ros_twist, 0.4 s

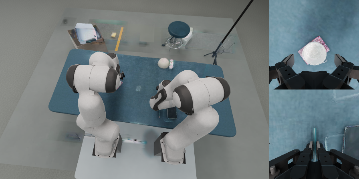R 302 -146 27, 0 -1 -100, 0 -100 1, 6. L 459 233 75, 0 -2 -100, -38 92 -2, 85. Camera -185 33 1168, 46 3 -89, 8 -100 1

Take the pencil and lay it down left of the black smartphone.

right_twist: {linear: {x: -0.001, y: 0.000, z: 0.000}, angular: {x: 0.00, y: 0.00, z: 0.00}}
right_gripper: {position: 0.000}
left_twist: {linear: {x: 0.001, y: 0.002, z: 0.001}, angular: {x: 0.00, y: 0.00, z: 0.00}}
left_gripper: {position: 0.085}
